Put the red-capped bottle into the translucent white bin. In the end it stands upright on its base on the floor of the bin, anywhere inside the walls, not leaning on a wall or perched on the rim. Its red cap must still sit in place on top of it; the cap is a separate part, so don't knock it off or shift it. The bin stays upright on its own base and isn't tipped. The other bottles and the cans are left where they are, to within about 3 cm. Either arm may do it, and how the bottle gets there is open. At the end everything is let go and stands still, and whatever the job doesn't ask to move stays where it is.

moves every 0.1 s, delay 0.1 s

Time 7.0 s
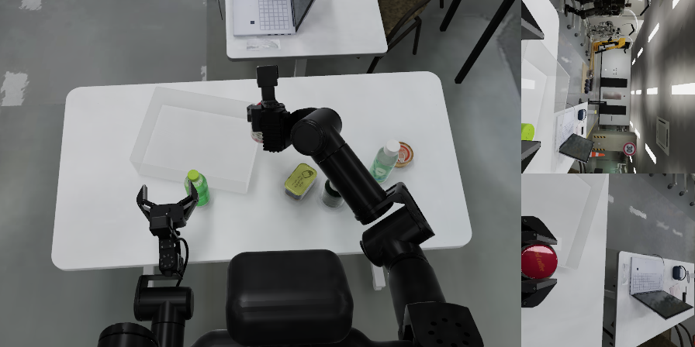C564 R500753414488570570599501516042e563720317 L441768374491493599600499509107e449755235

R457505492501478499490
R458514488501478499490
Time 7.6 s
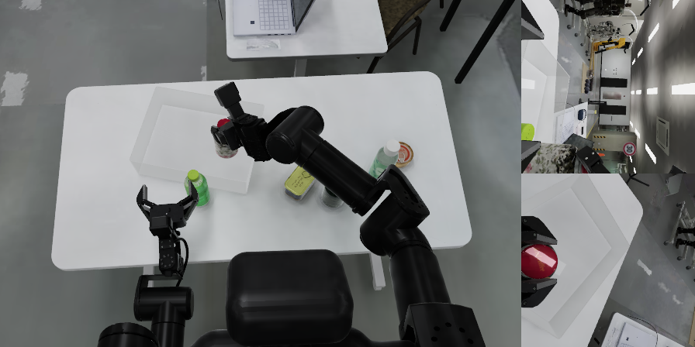C564 R475763406457569558580501559042e561713321 L441768374491493599600499509107e449755235

R499535497
R498533496
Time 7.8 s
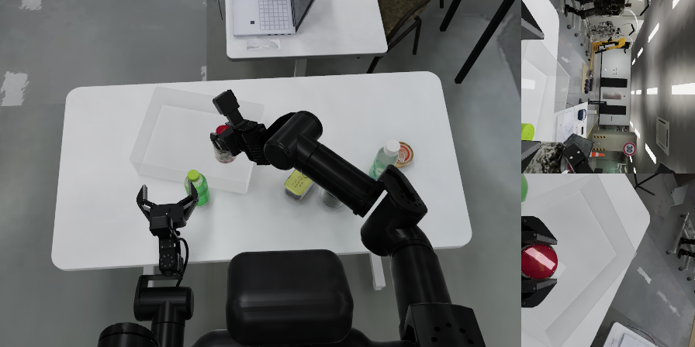C564 R475769406455569556578499563042e560714321 L441768374491493599600499509107e449755235

R497531494
R498524497
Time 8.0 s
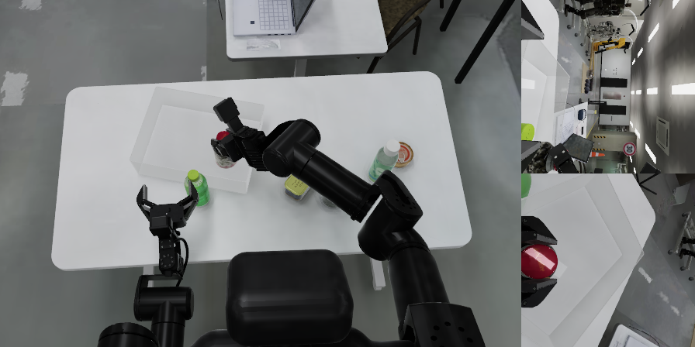C564 R475776405455569556578500563042e559716319 L441768374491493599600499509107e449755235

R499521498
R498514498
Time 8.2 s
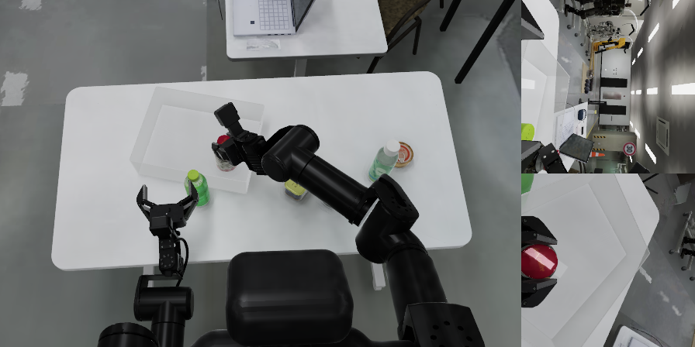C564 R475780405455570556578500563042e558718319 L441768374491493599600499509107e449755235

R498510498
R498505499
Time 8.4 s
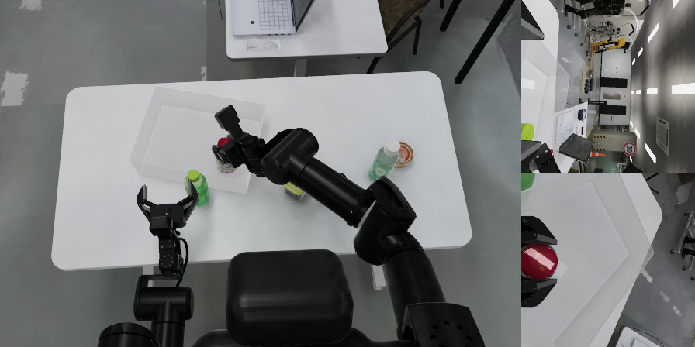C564 R475783405455570556578500563042e557718318 L441768374491493599600499509107e449755235

R498503499e501497502
R498501499e502496502
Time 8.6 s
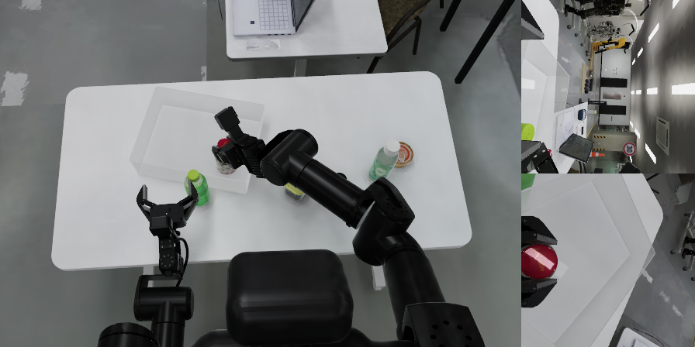C564 R474784405455570556578500563042e557718318 L441768374491493599600499509107e449755235

hold
R502499502
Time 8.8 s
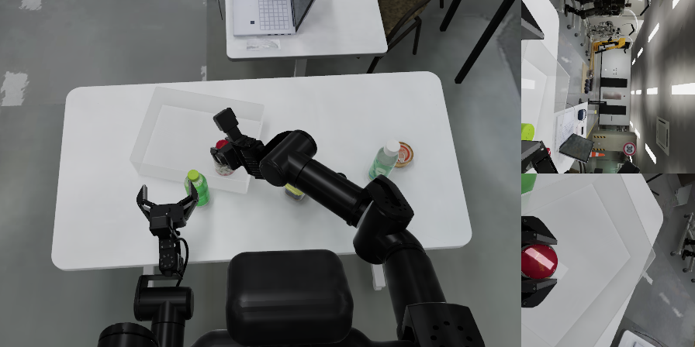C564 R474784404455570555577500563042e557718318 L441768374491493599600499509107e449755235

hold
hold
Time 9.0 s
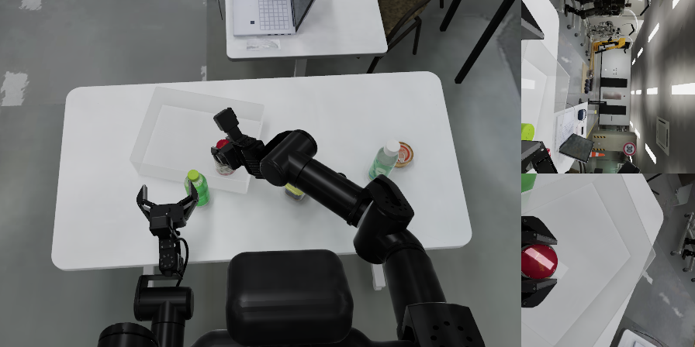C564 R474784405455570556578500563042e557717319 L441768374491493599600499509107e449755235

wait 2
R501501500
R501503500
R500502499500499500534
R500502498500499500534
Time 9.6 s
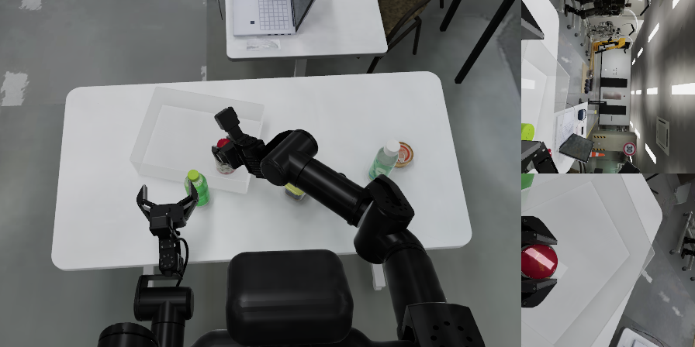C564 R474784405455569556578500563045e557717319 L441768374491493599600499509107e449755235

R504495493500500500527
R509490488500500499508
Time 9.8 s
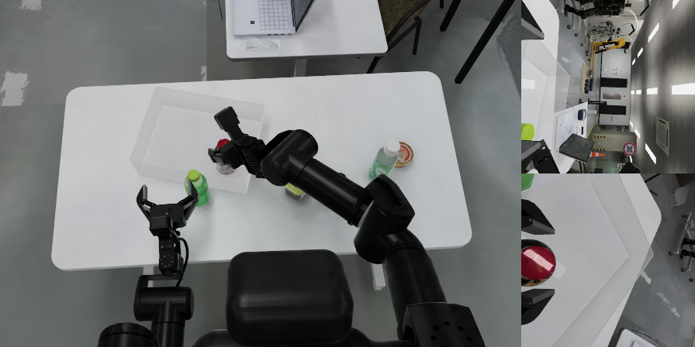C564 R474782405454569556578500563071e558717319 L441768374491493599600499509107e449755235

R514479482
R518469478
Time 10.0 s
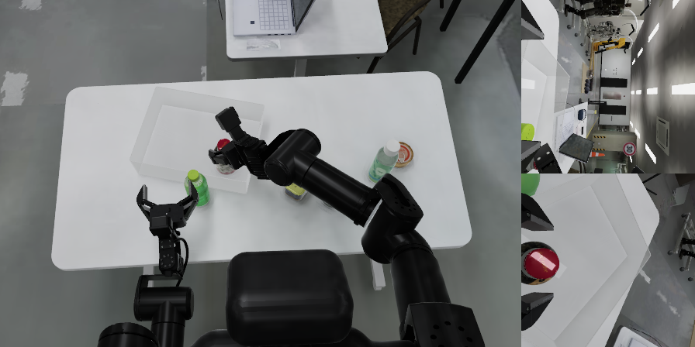C564 R476779402455569556578499563075e563718319 L441768374491493599600499509107e449755235

R518461481e535491500
R516460484e528488501
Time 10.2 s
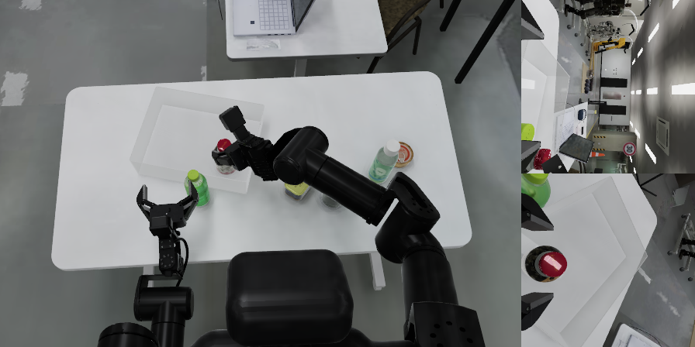C564 R479771398454569556578500563075e570717319 L441768374491493599600499509107e449755235

R511468491
R507479495
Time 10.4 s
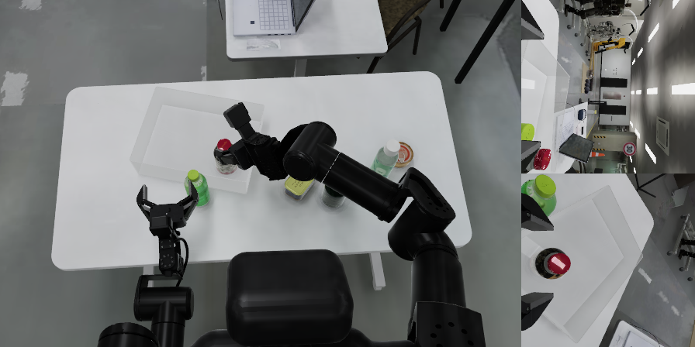C564 R482763395455569556578500563075e575715319 L441768374491493599600499509107e449755235

R504493497
R502499499
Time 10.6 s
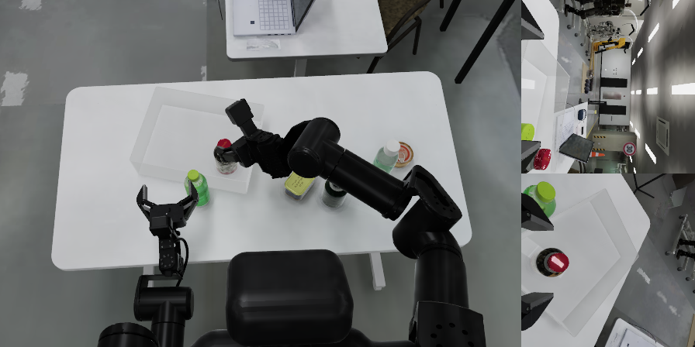C564 R483759395454569556578500563075e576714319 L441768374491493599600499509107e449755235

R501503498
R501503498
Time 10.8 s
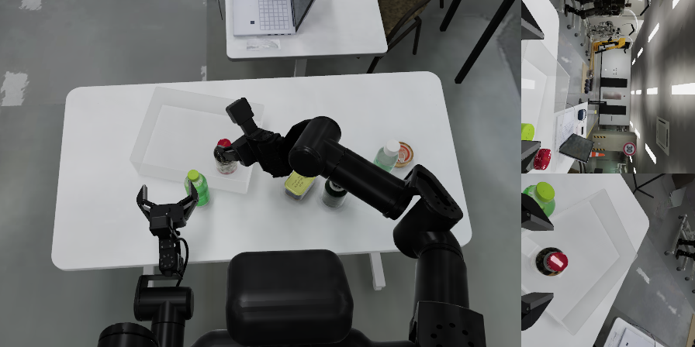C564 R483759395454569557578500563075e577713319 L441768374491493599600499509107e449755235

R501503498
R500503498
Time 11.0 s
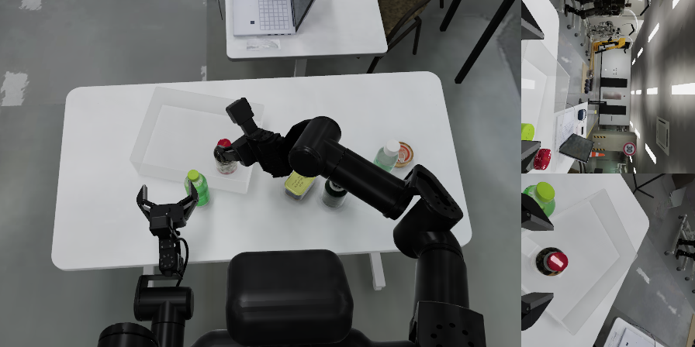C564 R483759395454569556578500563075e577713319 L441768374491493599600499509107e449755235

R500503498
R500503499
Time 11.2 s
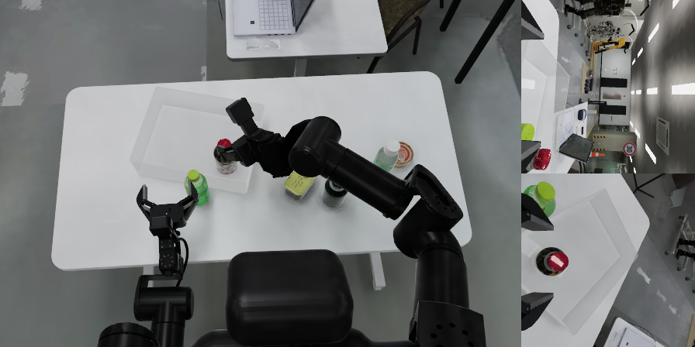C564 R483759395455569556578499563075e577713319 L441768374491493599600499509107e449755235

R500503499
R500503498
